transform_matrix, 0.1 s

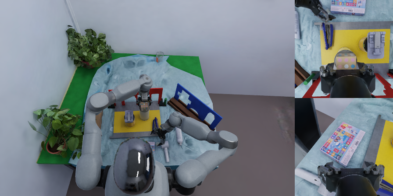R 345 -88 64, -22 50 -84, 87 49 6, 101. L 576 -8 198, 0 0 -100, -7 100 0, 77. Camera -132 -40 1397, 55 1 -84, 2 -100 1
right matrix: -0.445 0.867 -0.224 0.345 0.713 0.494 0.498 -0.088 0.542 0.062 -0.838 0.064; gripper: 0.101
left matrix: -0.997 -0.071 -0.004 0.576 -0.071 0.997 -0.002 -0.008 0.004 -0.002 -1.000 0.198; gripper: 0.077

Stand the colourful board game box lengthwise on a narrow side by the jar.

right matrix: -0.470 0.846 -0.250 0.342 0.704 0.531 0.473 -0.090 0.533 0.046 -0.845 0.062; gripper: 0.102
